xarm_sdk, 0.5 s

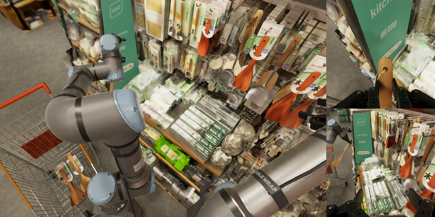R 219 -415 1416, 69 49 -53, 57 -82 -1, 88. L 665 342 1136, 51 23 -83, 12 -97 -19, 27. Camera -125 8 1884, 55 3 -84, 7 -100 1
right.set_servo_cartesian([219.5, -414.8, 1416.1, -179.3, -57.9, 34.3])
right.set_gripper_position(850)
left.set_servo_cartesian([665.0, 342.0, 1135.7, -166.8, -31.6, -0.2])
left.set_gripper_position(265)

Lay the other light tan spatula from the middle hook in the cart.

right.set_servo_cartesian([219.6, -415.0, 1416.1, -179.4, -57.9, 34.3])
left.set_servo_cartesian([570.6, 539.4, 1041.4, -169.3, -20.6, 14.6])
left.set_gripper_position(0)
